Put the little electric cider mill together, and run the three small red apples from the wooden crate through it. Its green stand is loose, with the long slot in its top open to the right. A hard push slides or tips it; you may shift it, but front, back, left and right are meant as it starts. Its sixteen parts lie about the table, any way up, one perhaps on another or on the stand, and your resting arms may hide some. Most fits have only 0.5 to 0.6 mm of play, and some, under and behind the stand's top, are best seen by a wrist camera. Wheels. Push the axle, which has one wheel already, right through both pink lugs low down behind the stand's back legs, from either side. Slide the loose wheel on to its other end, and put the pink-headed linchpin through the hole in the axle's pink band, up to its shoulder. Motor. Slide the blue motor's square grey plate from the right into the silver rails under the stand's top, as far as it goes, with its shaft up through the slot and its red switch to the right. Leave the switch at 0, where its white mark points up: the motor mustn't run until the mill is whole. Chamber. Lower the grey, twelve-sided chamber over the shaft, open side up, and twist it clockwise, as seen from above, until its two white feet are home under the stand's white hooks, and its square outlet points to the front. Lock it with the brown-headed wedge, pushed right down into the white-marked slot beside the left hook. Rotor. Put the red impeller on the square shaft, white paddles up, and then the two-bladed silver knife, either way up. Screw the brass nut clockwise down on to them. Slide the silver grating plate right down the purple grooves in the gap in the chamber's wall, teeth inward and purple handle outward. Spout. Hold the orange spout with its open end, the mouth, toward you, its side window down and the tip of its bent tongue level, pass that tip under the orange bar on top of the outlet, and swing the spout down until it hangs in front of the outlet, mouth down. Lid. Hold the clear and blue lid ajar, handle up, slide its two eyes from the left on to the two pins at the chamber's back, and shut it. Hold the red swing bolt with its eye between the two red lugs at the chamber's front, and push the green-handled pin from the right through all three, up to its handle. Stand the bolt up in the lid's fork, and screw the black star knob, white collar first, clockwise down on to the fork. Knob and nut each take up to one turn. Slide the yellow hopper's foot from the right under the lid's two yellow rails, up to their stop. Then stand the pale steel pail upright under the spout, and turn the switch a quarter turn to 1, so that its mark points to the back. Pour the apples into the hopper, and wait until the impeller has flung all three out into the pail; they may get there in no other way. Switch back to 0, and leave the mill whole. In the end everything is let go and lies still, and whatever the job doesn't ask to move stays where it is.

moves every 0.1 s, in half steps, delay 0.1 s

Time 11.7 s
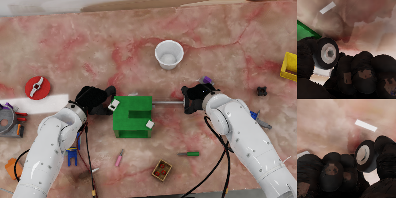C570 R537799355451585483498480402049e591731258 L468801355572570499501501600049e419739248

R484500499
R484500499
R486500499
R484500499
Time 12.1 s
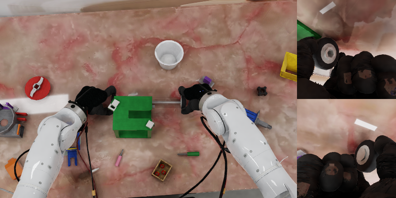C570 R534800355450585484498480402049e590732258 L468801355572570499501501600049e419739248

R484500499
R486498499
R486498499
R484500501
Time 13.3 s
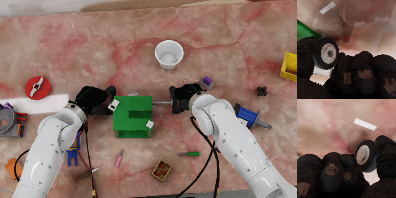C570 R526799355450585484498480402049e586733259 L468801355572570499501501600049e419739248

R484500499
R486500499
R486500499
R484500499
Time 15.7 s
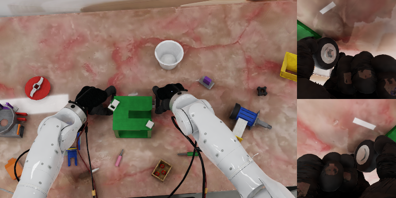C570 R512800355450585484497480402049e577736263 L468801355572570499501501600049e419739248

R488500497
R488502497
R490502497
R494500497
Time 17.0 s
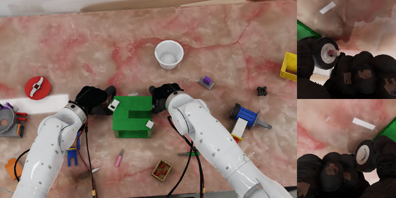C570 R509800355450585484498480402049e576736263 L468801355571570499501501600049e419739247

hold
hold
L500500500500500500514
L500500500500500500506
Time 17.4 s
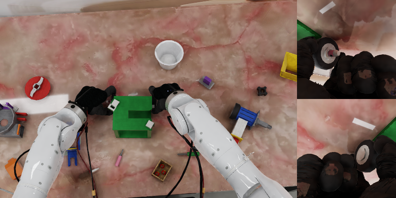C570 R509800355450585484498480402049e575736264 L468801355571570499501501600049e419739247

hold
hold
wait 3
L496504500500500500508
L492506499500500500508
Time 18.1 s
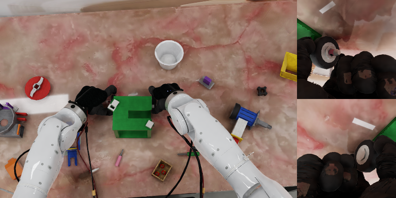C570 R509800355450585484498480402048e575736264 L468800356572570499501500600054e419739247

L488496499500500500506
L486484501
L482462500
L478448498500502500500
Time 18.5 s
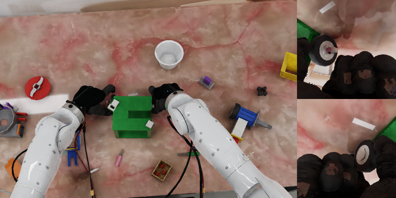C570 R509800355450585484498480402048e575736264 L466799355572570499501501600060e417739247

L471454487508510505495
L466466475513518509495
L463482462515524511477
L464486458515528511480
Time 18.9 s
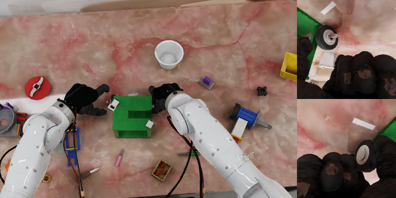C570 R509800355450585484498480402048e575736264 L461790352569572497510495599051e410737243

L462488452517530514483
L458486450519532516493
L465488441524542520500
L470490433528550523500
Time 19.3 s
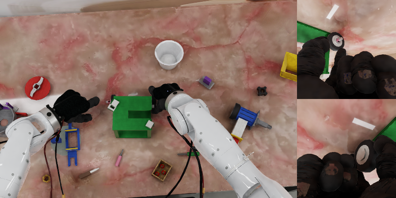C570 R509800355450585484498480402048e575736264 L454787343560580493534483593027e400732239

L484494430528552523500
L492496433528550523500
L506496436530552523500
L510498437530552523500
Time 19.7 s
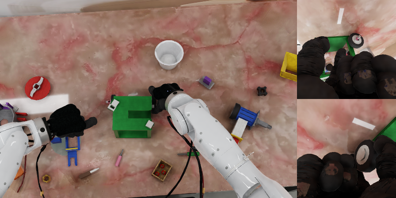C570 R509800355450585484498480402048e575736264 L451786329543590492568474569027e391725237

L514498439530552521500
L514500439530552521500
L524502440530552523500
L532504441530552523500
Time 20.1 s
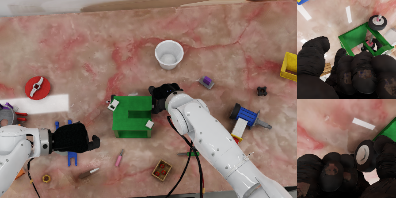C570 R509800355450585484498480402048e575736264 L453787317525597500591476533027e386718237

L549508444530552521500
L559514447528552521500
L575518451526550519500
L582522455527548517500
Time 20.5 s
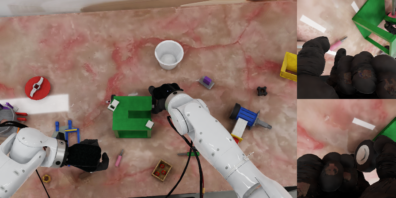C570 R509800355450585484498480402048e575736264 L462790306511598514599489494027e385716239

L567516468521536512500
L550510477513524507500
L525504492508512505500
L510500497
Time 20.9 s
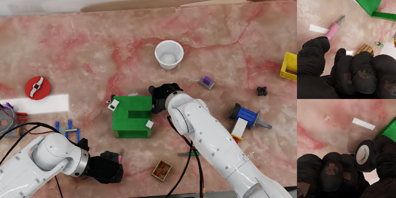C570 R509800355450585484498480402048e575736264 L474793300508597524596500471027e388719243

hold
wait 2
L503524510500504500500
L504550518500510500500
L505552516498508500500
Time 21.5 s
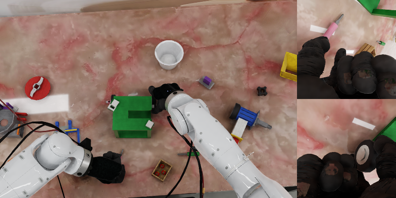C570 R509800355450585484498480402048e575736264 L475796301509596525595500467027e390720245

L501538514
L499522506500500500491
L498512498500500500491
L499508494500500500493
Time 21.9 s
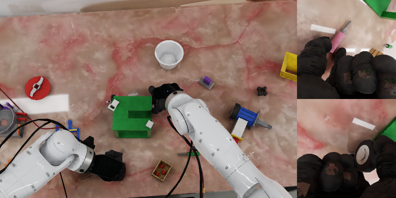C570 R509800355450585484498480402048e575736264 L475802303509597524594500465021e393722248

L497508494
L498506496500500500484
L496504498500500500486
L496504500
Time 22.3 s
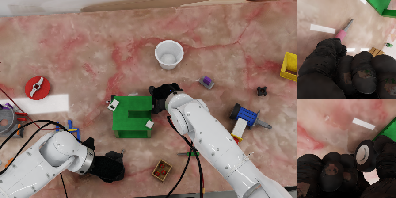C570 R509800355450585484498480402048e575736264 L475803302510596525594499465001e393723248

L496504500
R500500500500500500504 L496504500
L498478498
L498450498
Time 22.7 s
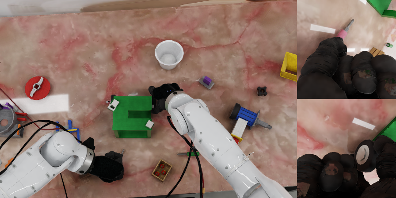C570 R509800355450585484498480402048e575736264 L475803302509597524594500465000e393722248

L502438502
L503442508
L501466506
L502484504
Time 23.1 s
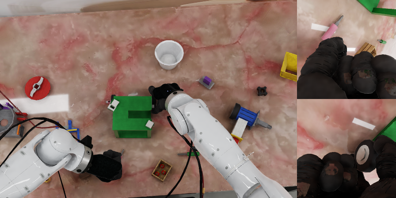C570 R509800355450585484498480402048e575736264 L475794301509597524594500465000e390719247

L502494502
L504496502
L504496502
L502496502
L502496502
L502496502
hold
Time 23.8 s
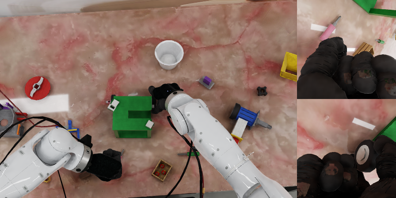C570 R509800355450585484498480402048e575736264 L475793302509597524594500465000e390719247

hold
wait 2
L498502496500504500514
L497502492500508500514
L493504491500510500524
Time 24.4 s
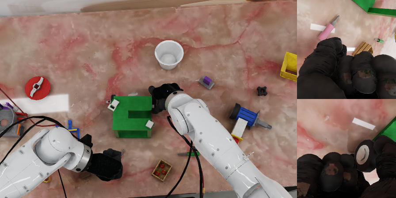C570 R509800355450585484498480402048e575736264 L475792301510596524593499463005e390719247

L491506491500512502515
L492506495500506502508
L496504500
hold
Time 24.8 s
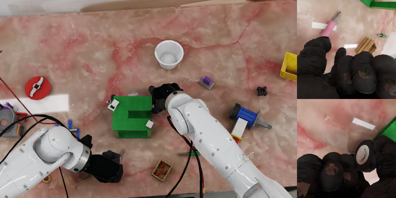C570 R509800355450585484498480402048e575736264 L474793300511597524591500458024e390718249

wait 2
L501530506
L505556514
L507554513
L505538509
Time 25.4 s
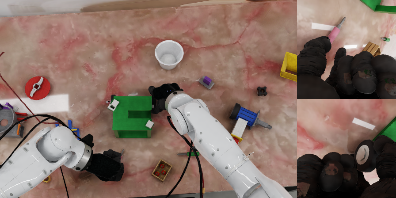C570 R509800355450585484498480402048e575736264 L474799302511596524591500459024e392720250

L502522502500502500492
L498514496500502502492
L499508494500500502494
L499506494
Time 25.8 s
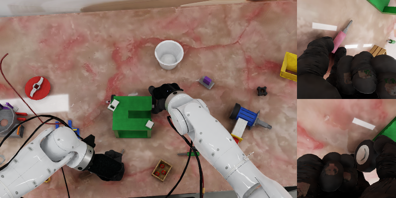C570 R509800355450585484498480402048e575736264 L475803303511597524591500458018e394722251

L498504496500500500484
L498504496500500500485
L500502498500500500495
L500502498500500500495
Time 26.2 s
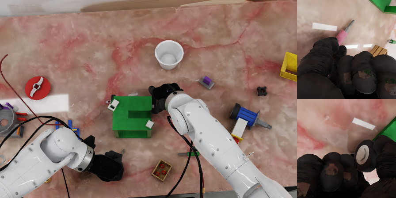C570 R509800355450585484498480402048e575736264 L475803302511597524591500458008e394722251

L498502498500500500495
L498476498
L498448498
L502438502
L501444506
L502468504
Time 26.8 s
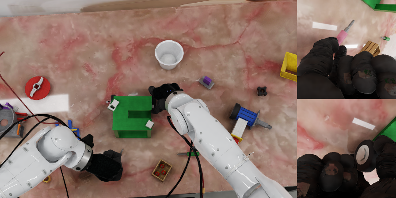C570 R509800355450585484498480402048e575736264 L474795301511597523591500458008e391719250

L502486504
hold
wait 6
L489492513489488491495
L478482526478476482495
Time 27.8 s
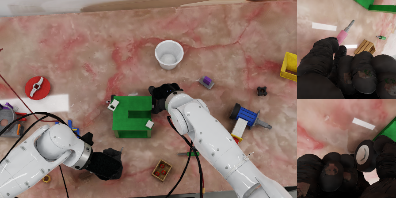C570 R509800355450585484498480402048e575736264 L475792302512597522591498459008e390718250

L460480541472464475495
L458476542467458471495
L454478544464458473495
L456478544464458473495
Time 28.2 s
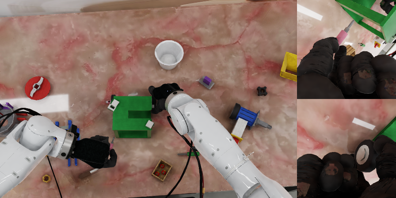C570 R509800355450585484498480402048e575736264 L469786309527596506595474486008e390718248

L458478544467458471495
L460478543467458471495
L466482541465458471495
L470486541465458471495
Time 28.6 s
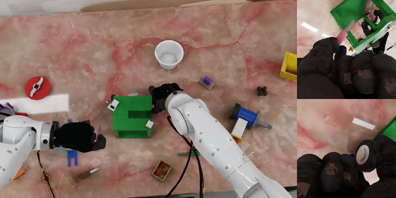C570 R509800355450585484498480402048e575736264 L461780318548588494586454522008e390720246

L478492542465458471495
L484496543465458471495
L494500542465460471495
L500504542465460471495
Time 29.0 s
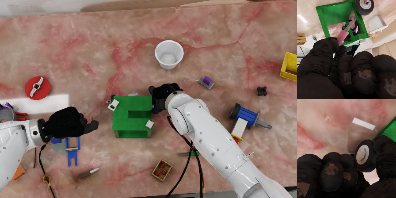C570 R509800355450585484498480402048e575736264 L457776328568573491563448557008e393725243

L508508543465458471495
L514512543465458471495
L520516542465460469495e531528487
L526514545465460469495e533528489
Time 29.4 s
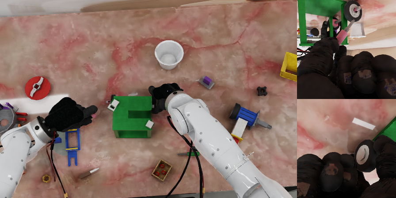C570 R509800355450585484498480402048e575736264 L458776338584554499530455584008e399731239

L528520541465462471495
L532516541465462469495
L530514543465460469495
L530512545465460469495
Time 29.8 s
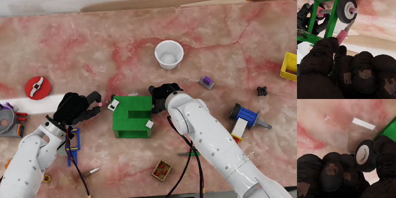C570 R509800355450585484498480402048e575736264 L463779348593536513495476597008e407737237

L527510535472470475495
L522508524480478482495
L511506511491488491495
L508504501
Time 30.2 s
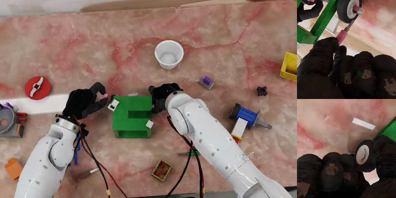C570 R509800355450585484498480402048e575736264 L467781355593525527474495596008e415741236

L502504498
L502504498
L502504498
L500504498
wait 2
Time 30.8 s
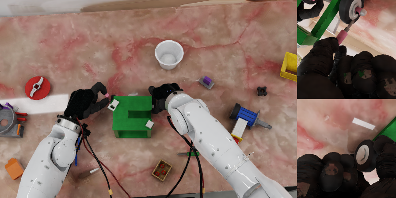C570 R509800355450585484498480402048e575736264 L467781355593524527473496596008e416741236

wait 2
L500506498
L500512498498498500495
L500512498
L500510498
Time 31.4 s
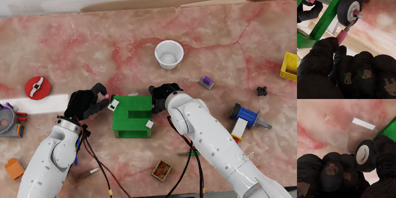C570 R509800355450585484498480402048e575736264 L467782355593524528472497596008e416741236

L500510500
L502510500
L502508502
L502510502
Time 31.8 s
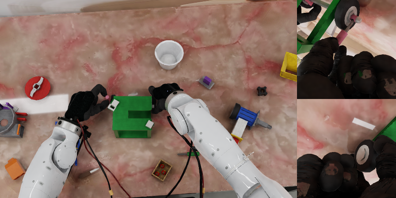C570 R509800355450585484498480402048e575736264 L467784354593524528472497596008e417741236

L500514502
L500514502
L500514502
L500512502
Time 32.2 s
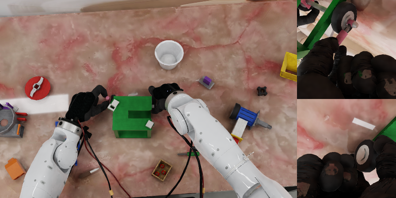C570 R509800355450585484498480402048e575736264 L467786355593524528472497596008e418742237

L500510502
L500506502
L500504502
L500500500
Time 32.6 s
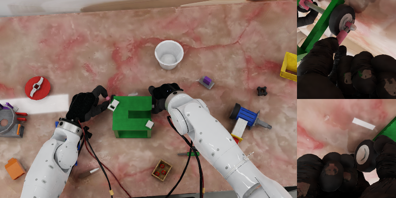C570 R509800355450585484498480402048e575736264 L467788355593524528472497596008e418742238

hold
hold
hold
hold
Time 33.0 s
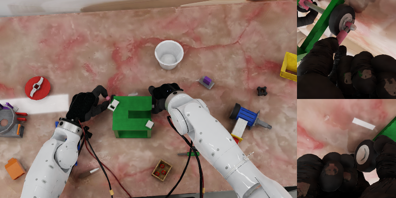C570 R509800355450585484498480402048e575736264 L467788355593524528472497596008e418742238

R500500500500500500514 L500500500500500500514
R500500500500500500507 L500500500500500500508
L500500500500500500505
hold
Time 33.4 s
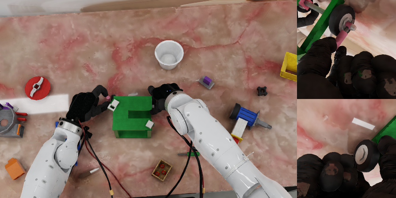C570 R508800355450585483498480402054e575736264 L467788355593524528472497596012e418742238

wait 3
R506502501500502500508 L498502500500500500508
R512502499500502500508 L494504499500500500508
R516492501500500500506 L490498497500500500507
R522482504 L486488497
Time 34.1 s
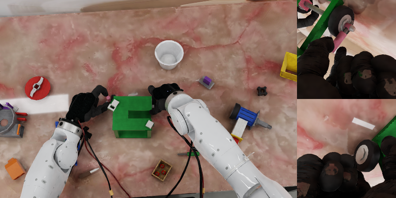C570 R509799355450585484498480402058e576736263 L467788355593524528472497596018e418742238

R539454508 L478466494
R555428513 L470450493
R565428514 L457460488500498504500
R565440510504502500500 L449478485497498510500
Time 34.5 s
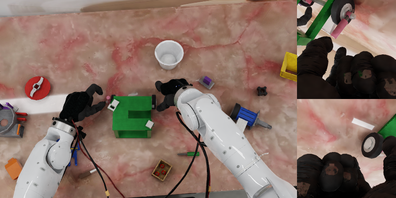C570 R516790356449584483498479402060e582734263 L462782353593525528472497596020e413740234

R554466503 L420494475492496519500
R543488494502504500500 L397498466490494525500
R525500492500504500477 L379502461487492531500
R514502495502502500477 L377504459487492531500
